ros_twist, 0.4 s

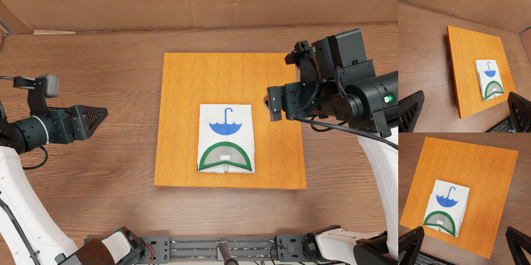R 309 -140 335, 43 24 -87, 22 -96 -16, 97. L 288 291 334, 57 -52 -64, -22 -84 49, 97. Camera 45 32 888, 33 3 -94, -2 -100 -4

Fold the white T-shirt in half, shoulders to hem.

finished: true
